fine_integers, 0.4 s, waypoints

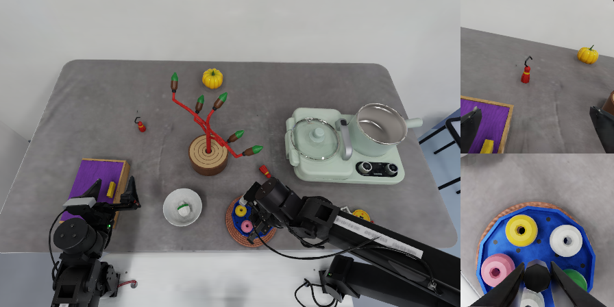R 173 -97 88, 27 32 -91, 76 -65 0, 22. L 243 288 132, 98 -5 -19, -1 -97 22, 91. Camera 0 6 770, 46 -4 -89, -1 -100 4
17275,-9692,8813,-26358,-12221,-5730,2157,24341,28803,13235,22888,2029,18716,9069

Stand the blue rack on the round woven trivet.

17215,-9757,7699,-26396,-12241,-5694,0,24340,28795,13230,22892,2018,18715,9068
